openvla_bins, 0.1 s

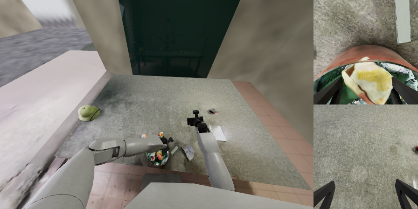R 346 133 838, 8 -20 98, 99 -11 -11, 89. L 74 426 881, 13 58 80, 51 66 -55, 65. Base. Camera 1028, 0 -63 -77

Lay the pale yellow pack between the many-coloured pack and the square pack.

128 128 128 128 128 128 254 130 128 128 128 128 126 187 128 128 128
